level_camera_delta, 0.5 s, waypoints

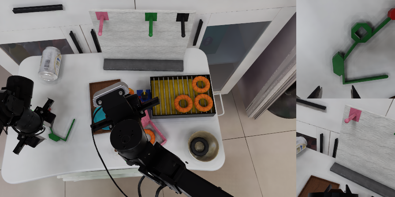R -76 526 237, -31 25 92, 92 -15 36, 16. L -314 693 169, 0 100 -1, 44 1 90, 35. Camera 761, 0 93 38, 100 0 0

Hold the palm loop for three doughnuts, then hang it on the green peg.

R453523454490488490484 L500500500500500500499
